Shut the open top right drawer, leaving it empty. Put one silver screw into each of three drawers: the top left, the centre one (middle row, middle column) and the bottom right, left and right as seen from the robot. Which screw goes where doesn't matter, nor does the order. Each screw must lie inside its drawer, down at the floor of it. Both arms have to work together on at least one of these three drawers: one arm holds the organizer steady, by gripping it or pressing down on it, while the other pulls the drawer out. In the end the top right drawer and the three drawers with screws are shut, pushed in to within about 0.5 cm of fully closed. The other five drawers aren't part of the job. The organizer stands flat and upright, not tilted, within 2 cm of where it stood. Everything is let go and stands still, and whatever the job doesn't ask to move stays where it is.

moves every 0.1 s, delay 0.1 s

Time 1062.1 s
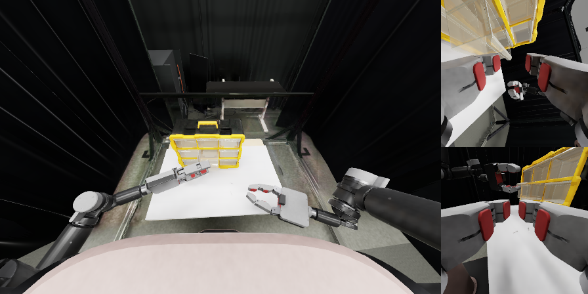C549 R535657312406504534534501594024e598603281 L484636336589508546520405478060e384625229 E500548

hold
hold
hold
hold
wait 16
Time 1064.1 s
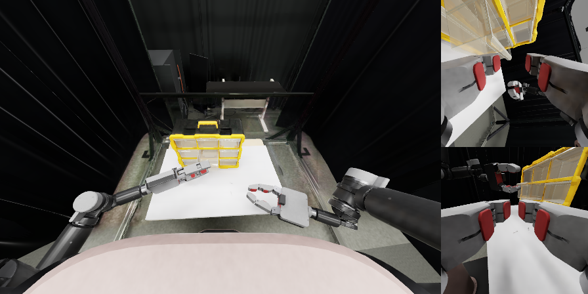C549 R535657312406504534534501594024e598603281 L484636336589508546520405478060e384625229 E500548

hold
hold
hold
hold
hold
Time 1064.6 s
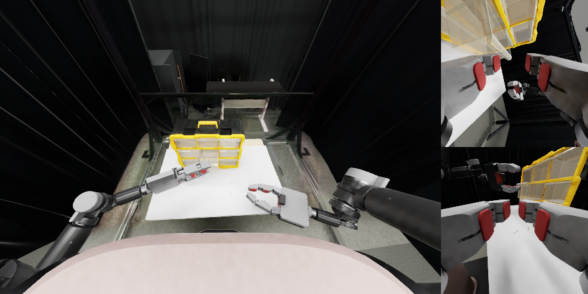C549 R535657312406504534534501594024e598603281 L484636336589508546520405478060e384625229 E500548

hold
hold
hold
hold
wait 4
